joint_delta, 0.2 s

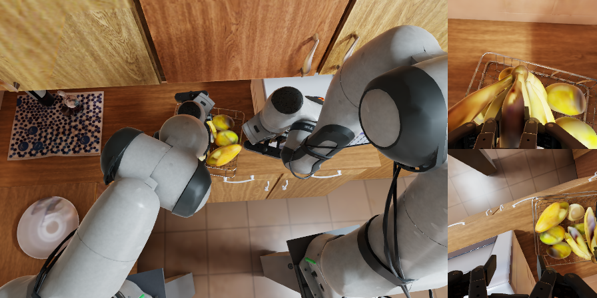R joints -4 19 7 -151 -54 177 -96, 419 -210 363, 14 1 -99, 46 88 8, 61. L joints -44 71 12 -93 -35 183 -2, 616 0 186, 38 -5 -92, -10 -100 1, 31. Camera 67 -4 1306, 34 -7 -94, -20 -98 0

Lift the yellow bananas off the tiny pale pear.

R500500500500500500500499 L500499499499500501500495
